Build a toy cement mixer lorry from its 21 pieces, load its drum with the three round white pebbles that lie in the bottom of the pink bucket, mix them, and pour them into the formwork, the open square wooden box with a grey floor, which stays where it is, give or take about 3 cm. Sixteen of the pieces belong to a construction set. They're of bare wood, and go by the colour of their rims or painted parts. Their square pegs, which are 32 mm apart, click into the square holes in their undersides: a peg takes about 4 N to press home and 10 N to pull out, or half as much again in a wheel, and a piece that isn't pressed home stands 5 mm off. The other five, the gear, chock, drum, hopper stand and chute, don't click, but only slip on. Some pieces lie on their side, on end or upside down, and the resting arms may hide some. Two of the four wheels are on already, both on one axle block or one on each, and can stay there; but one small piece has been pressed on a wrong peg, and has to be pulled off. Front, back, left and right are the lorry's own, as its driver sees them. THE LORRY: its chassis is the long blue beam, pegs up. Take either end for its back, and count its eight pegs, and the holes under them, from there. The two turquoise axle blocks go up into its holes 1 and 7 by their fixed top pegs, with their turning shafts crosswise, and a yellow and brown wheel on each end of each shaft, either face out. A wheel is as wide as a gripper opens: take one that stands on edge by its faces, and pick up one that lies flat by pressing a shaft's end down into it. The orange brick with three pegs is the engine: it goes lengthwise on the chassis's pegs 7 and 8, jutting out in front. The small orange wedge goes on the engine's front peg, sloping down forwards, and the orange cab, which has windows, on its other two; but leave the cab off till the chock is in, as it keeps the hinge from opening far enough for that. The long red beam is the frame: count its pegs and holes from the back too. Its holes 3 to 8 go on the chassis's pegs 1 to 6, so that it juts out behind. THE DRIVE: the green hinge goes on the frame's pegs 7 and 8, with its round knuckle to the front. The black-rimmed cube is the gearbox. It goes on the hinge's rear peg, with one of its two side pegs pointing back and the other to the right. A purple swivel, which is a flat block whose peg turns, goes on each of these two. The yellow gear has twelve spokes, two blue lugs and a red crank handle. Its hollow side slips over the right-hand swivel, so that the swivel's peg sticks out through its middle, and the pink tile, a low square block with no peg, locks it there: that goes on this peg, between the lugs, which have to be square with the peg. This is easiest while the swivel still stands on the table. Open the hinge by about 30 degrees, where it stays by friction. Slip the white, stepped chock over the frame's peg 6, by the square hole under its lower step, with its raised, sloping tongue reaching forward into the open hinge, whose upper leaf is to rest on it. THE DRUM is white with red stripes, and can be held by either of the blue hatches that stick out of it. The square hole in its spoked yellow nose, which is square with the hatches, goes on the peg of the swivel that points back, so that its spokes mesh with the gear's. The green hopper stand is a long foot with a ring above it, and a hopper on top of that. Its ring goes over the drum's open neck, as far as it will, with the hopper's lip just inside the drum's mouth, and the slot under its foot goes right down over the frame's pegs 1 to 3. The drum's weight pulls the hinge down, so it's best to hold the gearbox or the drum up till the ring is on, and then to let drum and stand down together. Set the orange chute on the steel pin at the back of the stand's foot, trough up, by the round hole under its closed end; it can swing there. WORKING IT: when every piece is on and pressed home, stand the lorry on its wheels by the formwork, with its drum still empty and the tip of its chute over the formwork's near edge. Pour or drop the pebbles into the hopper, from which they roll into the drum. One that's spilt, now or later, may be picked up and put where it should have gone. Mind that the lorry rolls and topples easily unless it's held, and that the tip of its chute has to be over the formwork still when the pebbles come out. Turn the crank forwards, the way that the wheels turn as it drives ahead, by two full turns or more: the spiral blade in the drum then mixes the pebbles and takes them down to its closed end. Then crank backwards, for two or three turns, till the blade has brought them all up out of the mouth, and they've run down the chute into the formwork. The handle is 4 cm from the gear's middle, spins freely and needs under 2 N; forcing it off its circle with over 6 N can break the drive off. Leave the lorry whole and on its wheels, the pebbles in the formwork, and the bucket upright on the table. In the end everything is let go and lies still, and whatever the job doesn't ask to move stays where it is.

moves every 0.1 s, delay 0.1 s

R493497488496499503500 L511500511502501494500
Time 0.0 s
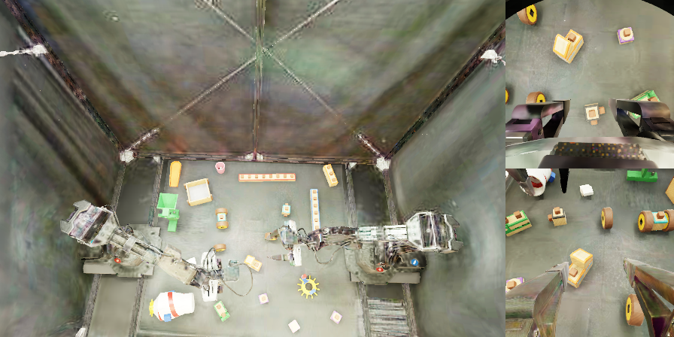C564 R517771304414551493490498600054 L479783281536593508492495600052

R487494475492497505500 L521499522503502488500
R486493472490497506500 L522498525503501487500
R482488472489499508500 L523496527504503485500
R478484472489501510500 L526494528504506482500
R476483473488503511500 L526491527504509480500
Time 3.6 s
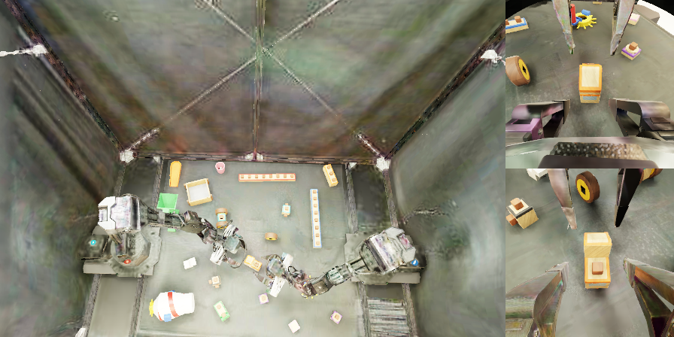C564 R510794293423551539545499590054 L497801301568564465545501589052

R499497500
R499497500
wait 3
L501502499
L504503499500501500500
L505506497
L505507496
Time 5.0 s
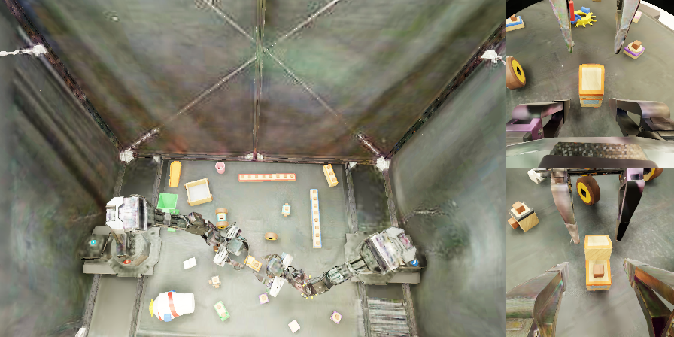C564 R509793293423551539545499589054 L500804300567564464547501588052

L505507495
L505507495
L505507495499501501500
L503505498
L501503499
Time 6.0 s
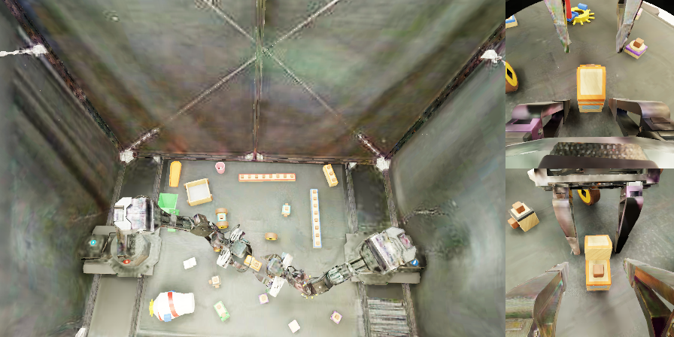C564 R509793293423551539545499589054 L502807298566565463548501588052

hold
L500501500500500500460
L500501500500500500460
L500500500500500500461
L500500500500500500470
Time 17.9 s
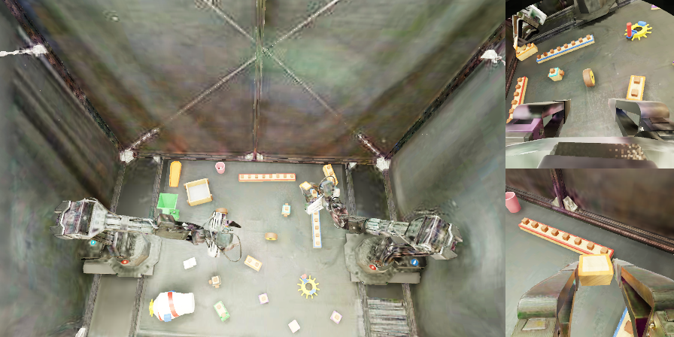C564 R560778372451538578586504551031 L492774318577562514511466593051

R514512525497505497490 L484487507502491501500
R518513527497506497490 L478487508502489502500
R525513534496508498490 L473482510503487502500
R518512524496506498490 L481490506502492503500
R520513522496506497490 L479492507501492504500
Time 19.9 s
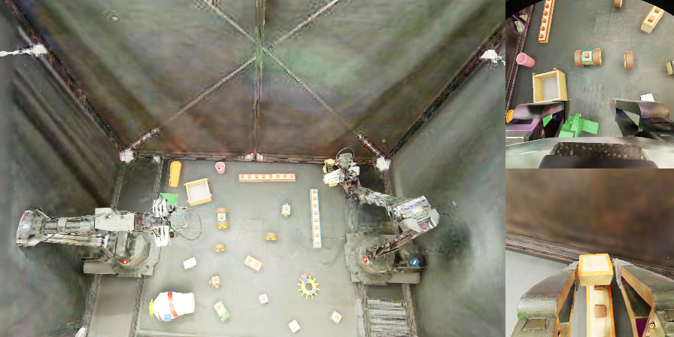C564 R590790403476548585596499528031 L440761324542587525488478597051

R504513496497501500490 L486498490493501505500
R504513496496502501490 L491498491495502504500
R504513496496502501490 L493498490495504504500
R504510496497501500490 L493497491495504504500
R503507497 L494497493496502503500
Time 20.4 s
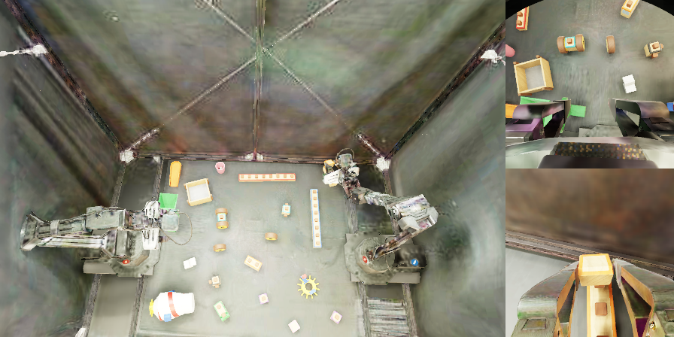C564 R590793402476549584596500527031 L432761318538592512496488599051

R501504499 L496497494497502503500
L497498495497502503500
L497498495498502503500
L497498496498502503500
L498498496497502503500
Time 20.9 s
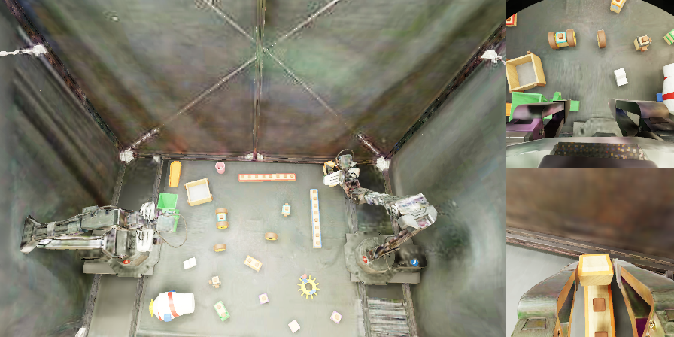C564 R590794402477550583596501527031 L429760315537593508499492600051

L500498497498501503500
L503498500
L504498501
L504499501
L504499501
L504499501
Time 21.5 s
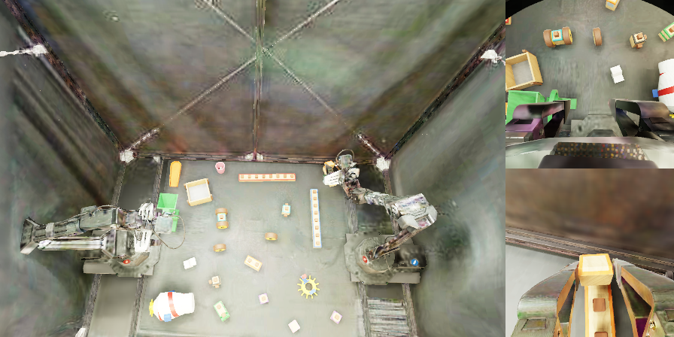C564 R590794402477550583596500527031 L428760314536593505501494600051

L503499501
hold
hold
hold
hold
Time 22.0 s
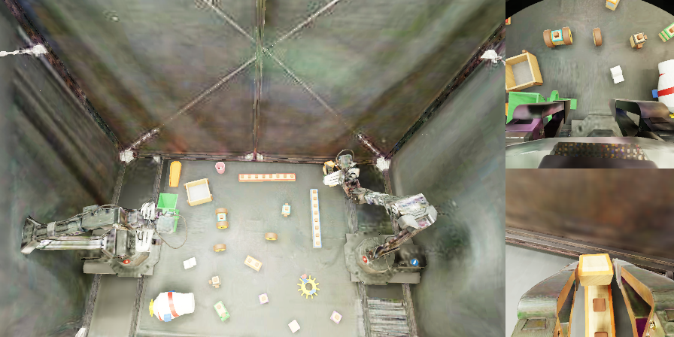C564 R590794402476550583596500527031 L429759314535594505501494600051

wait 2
R501501499
R503502500500501500490
R504504500
R504505499499502499490
R503503500
R501502499
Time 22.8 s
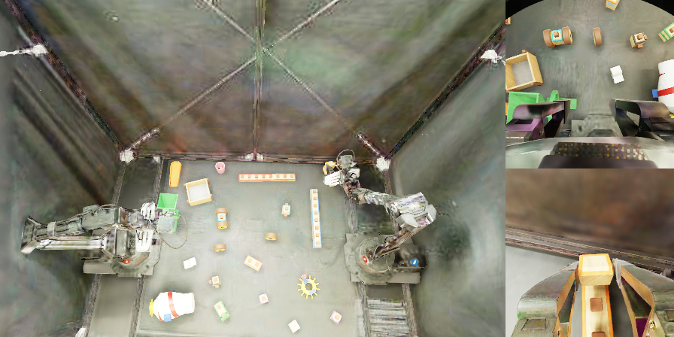C564 R592794402478550584597501525031 L429759314535594505501494600051

R500502498
R499502499
R498502499
hold
hold
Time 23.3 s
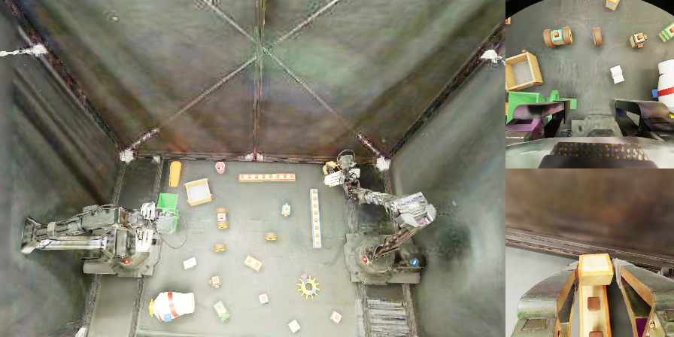C564 R592795402479550584597500524031 L429759314535594505501494600051

hold
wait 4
R498498500
R496498499
R497498500
R498496501
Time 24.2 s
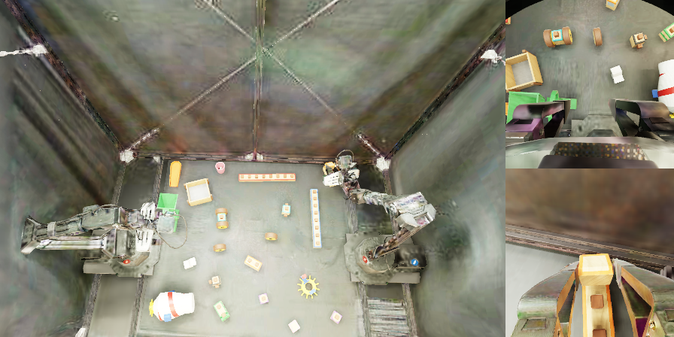C564 R591795401479551583597500525031 L429759314535594505501494600051

R499495502
R499496501
R499496501
R499496502
R499497501
R499497501
R499496501
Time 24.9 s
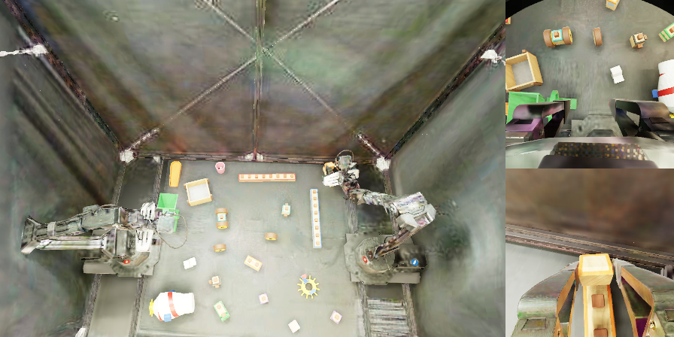C564 R591795401479551583597500525031 L429759314535594505501494600051

R499496502
R500498501
hold
R500498502
R500498501
R500498501
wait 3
R502501501
R503502502
R503502502
R503502502
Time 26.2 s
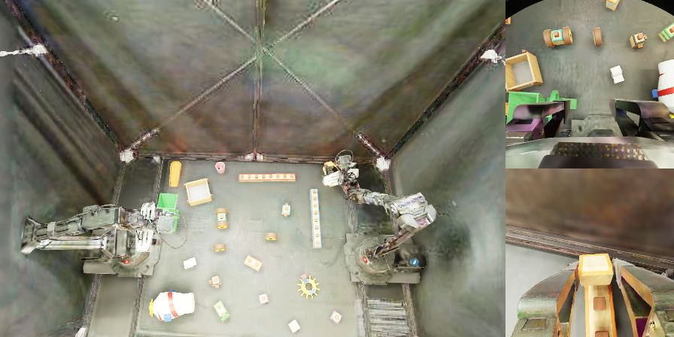C564 R590794402478550584597499526031 L429759314535594505501494600051

R503504500
R503504500
R503504500
R503504500
R502504500
R502504499
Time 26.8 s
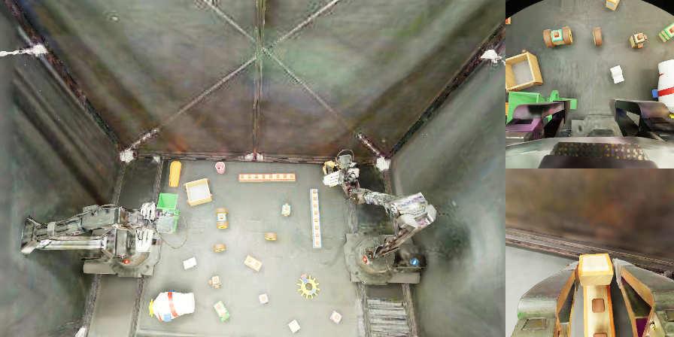C564 R591794402478550584597500525031 L429759314535594505501494600051

R501503500
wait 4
R500500499
R500500497
R500501497
R499502497
R499504496
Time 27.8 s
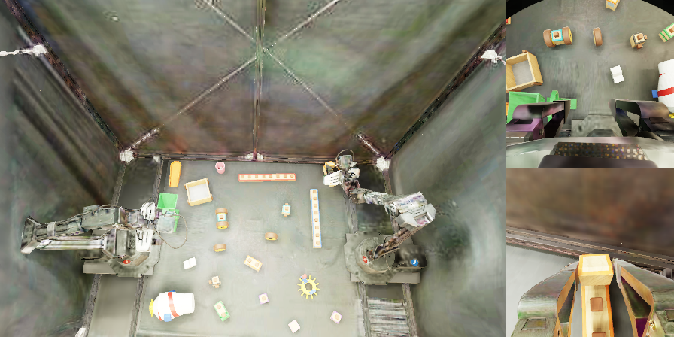C564 R591795402478550584597500525030 L429759314535594505501494600051

R499504496
R500505496
R500508494
R500506494
R499505494
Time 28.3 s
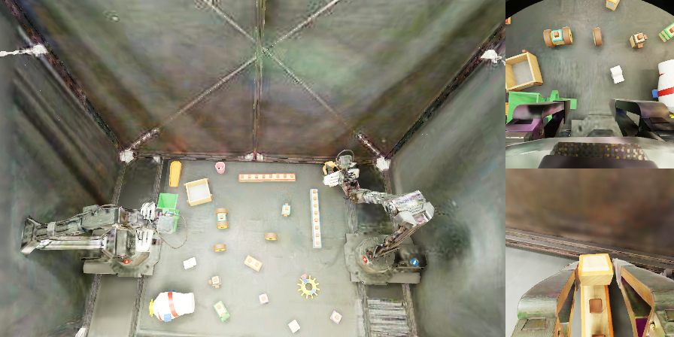C564 R591795403479549584597500524030 L429759314535594505501494600051

R499505494
R499505494
R500505494
R500505495
R499504496
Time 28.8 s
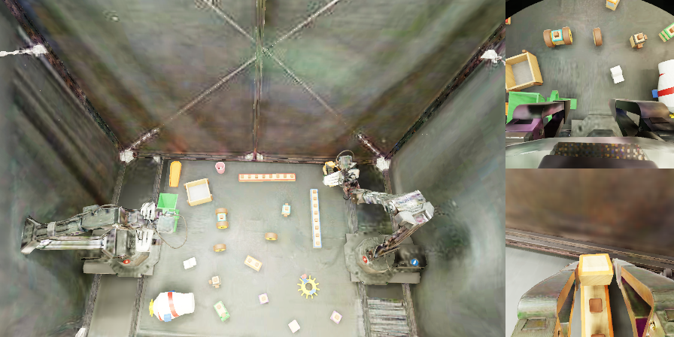C564 R591795402479549585597500524030 L429759314535594505501494600051

R499503496
R499503497
R499503497
R499503497
R499502496
R500502496
R499502496
R499502496
R499502495
R499502495
R499502496
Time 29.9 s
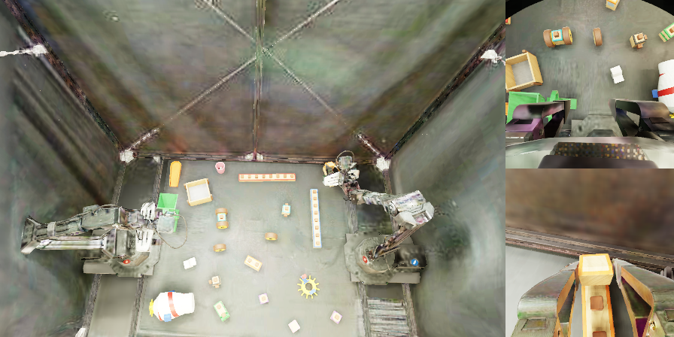C564 R591796401479550584597500524030 L429759314535594505501494600051

R500498500
R499497501
R499497501
R499497501
R500498501
R499498500
R499498500
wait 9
R501502501
R500505500
R500508500
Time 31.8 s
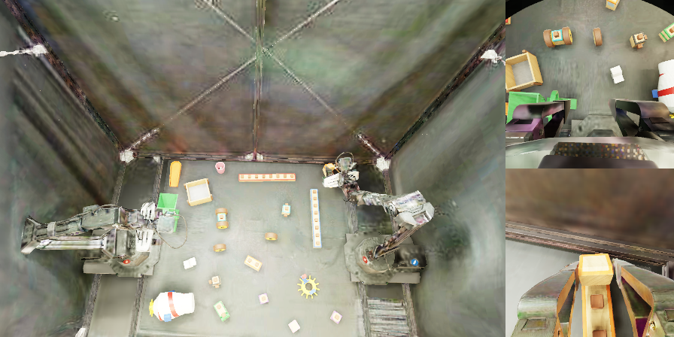C564 R591796401478549584597500525030 L429759314535594505501494600051

R501512498497500499490
R501514496496500499490
R501514495495500499490
R502516494495499499490
R502517493494499498490
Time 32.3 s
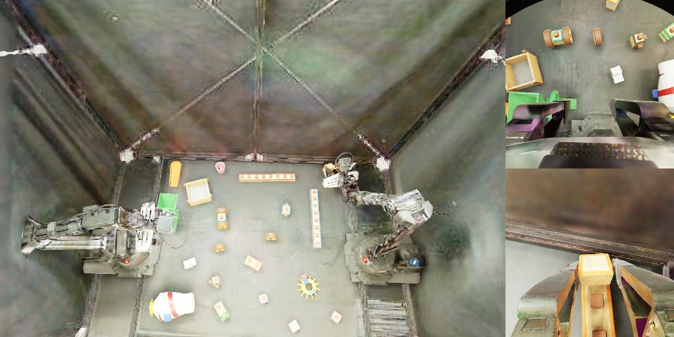C564 R591797400478550584597500525030 L429759314535594505501494600051

R503518493494500498490
R502519493493500498490
R503519492493500498490
R503520491492500498490
R503523490491500498490
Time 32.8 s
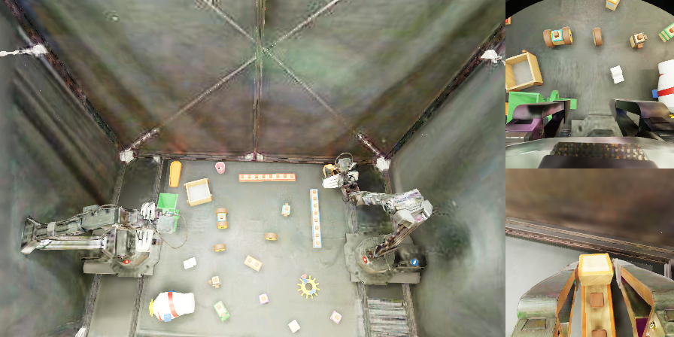C564 R591798400478551583597499526031 L429759314535594505501494600051

R503526489491500498490
R504526489491500497490
R500500500500500500490
hold
R500503499
R500504498
R502504498498500500515
R502504499499500500515
R503504499499501500513
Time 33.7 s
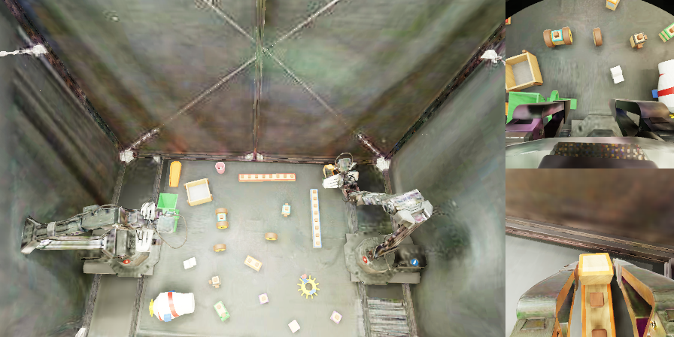C564 R591798400478552583597499526041 L429759314535594505501494600051

R502503499
R504498491
R506491482
R502487477498499500500
R497489475497498501500
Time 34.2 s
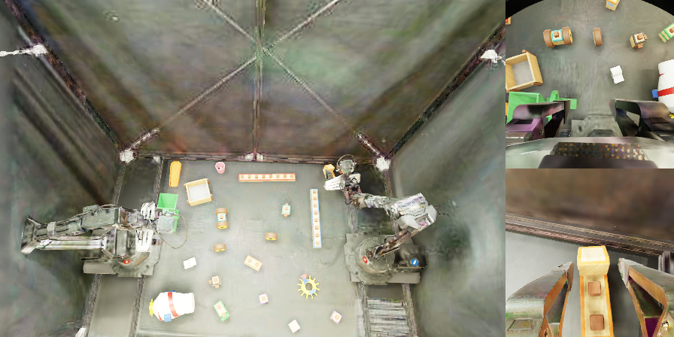C564 R592795395478552583597500525044 L429759314535594505501494600051

R484492476494496503500
R473495477491494505500
R475498482492494505500
R474498481491494505500
R471497480490494504500
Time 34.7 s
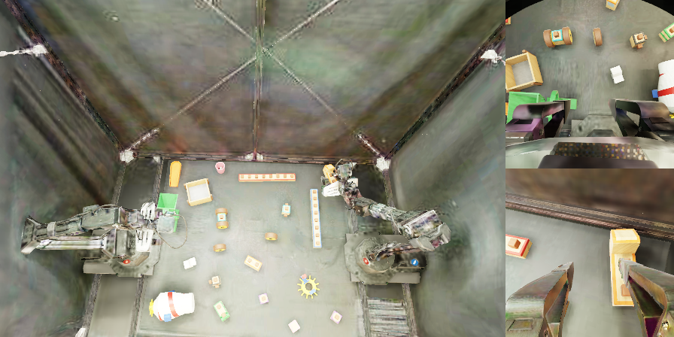C564 R584792386470557576595507532044 L429759314535594505501494600051

R465495478489492505500
R465493476489492505500
R468492475489493503500
R469491474489493503500
R471489472488493503500
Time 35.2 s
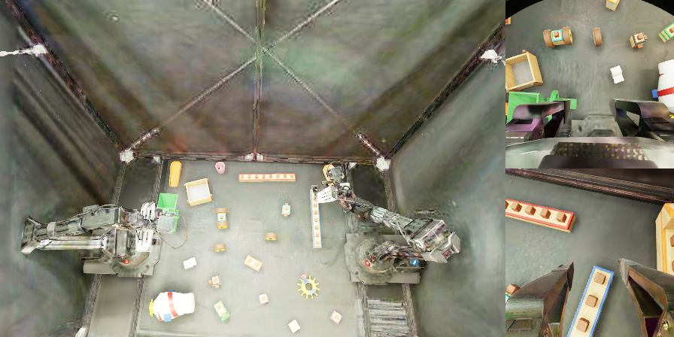C564 R570791372458568560589520540044 L429759314535594505501494600051

R473489470488493502500
R475489469489493502500
R478488467489493500500
R481488466489493499500
R482487466490493499500
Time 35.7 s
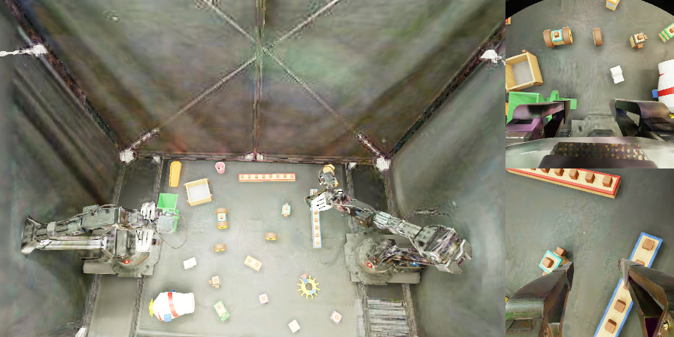C564 R562787358452576544585529544044 L429759314535594505501494600051

R486486465490494498500
R489486464490494497500
R491485464490494497500
R495486464490494496500
R498485463490495496500
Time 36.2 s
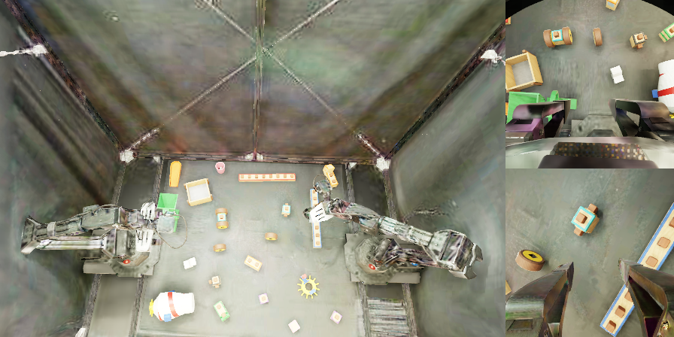C564 R558782339452584525582533548044 L429759314535594505501494600051

R499485463491495495500
R498490462491495493500
R497493461491495492500
R497496465492495492500
R495501466494496492500
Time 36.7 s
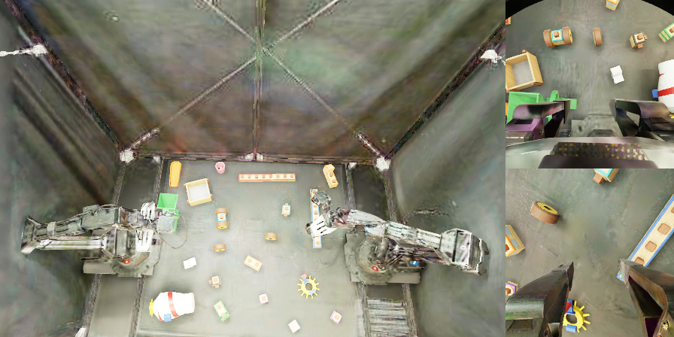C564 R559779323458590510581533548044 L429759314535594505501494600051

R492506466495498491500
R491510464496497489500
R493511464498497489500
R494511463500498489500
R495511463500498489500
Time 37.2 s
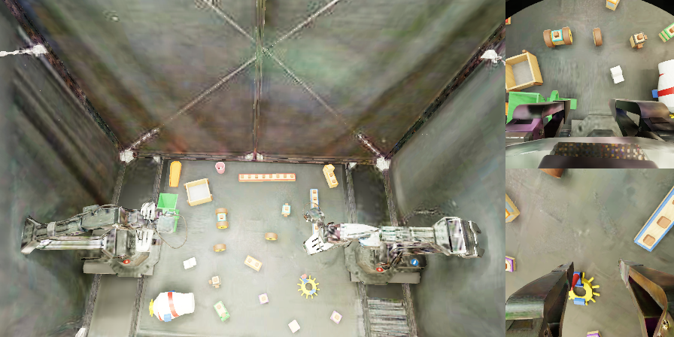C564 R558782305472596502584524549044 L429759314535594505501494600051

R497511463502498490500
R500512464504498490500
R501511463505498491500
R503511463507498492500
R504510463508498494500
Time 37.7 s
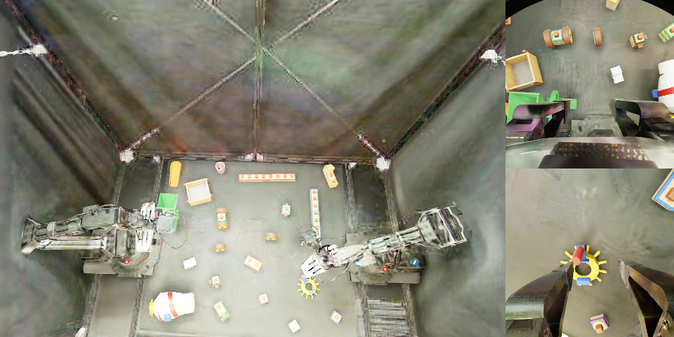C564 R559787288484599506585511551044 L429759314535594505501494600051

R506510463508498494500
R506510467508498496500
R506510473508499498500
R505509478508499499500
R503507483507499500500
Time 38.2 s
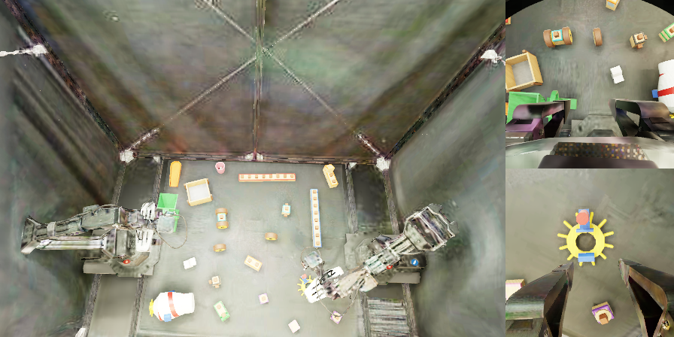C564 R564792274488598516584501554044 L429759314535594505501494600051

R501505489505500500500
R499506494504500500500
R497508497503500500500
R497509498
R498510498
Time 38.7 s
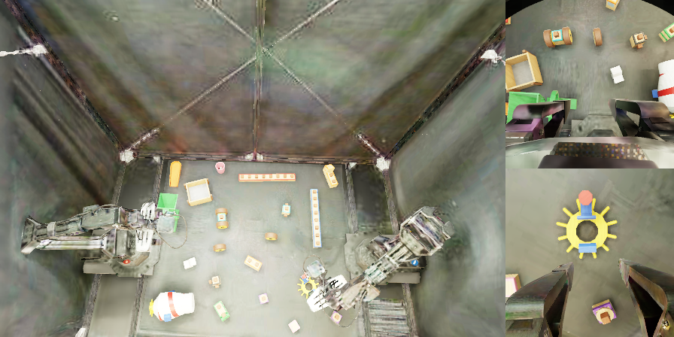C564 R564794270487597518584501555044 L429759314535594505501494600051

R500511499504501499500
R501511501504501499500
R501510501504500499500
R501507502503500499500
R501506503503500499500
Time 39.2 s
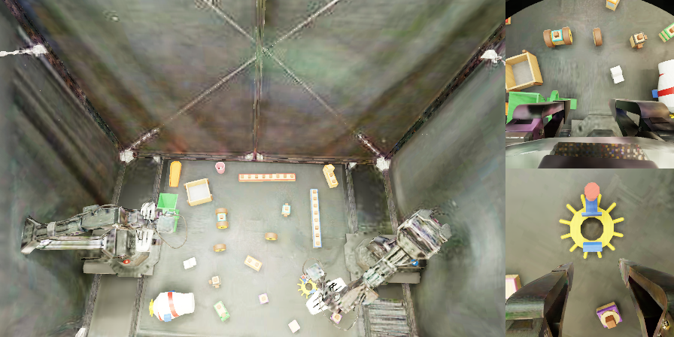C564 R564797269487597519584501554044 L429759314535594505501494600051

R501505504503500499500
R501505504503501499500
R501504504503501498500
R501504504503501498500
R500502502
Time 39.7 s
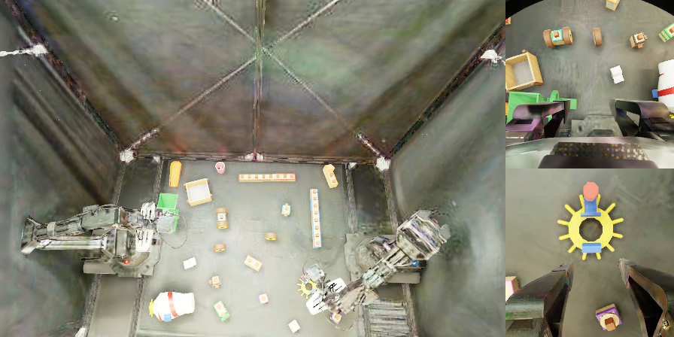C564 R565798270488597521584499554044 L429759314535594505501494600051

hold
hold
R498499499
R498499499
hold
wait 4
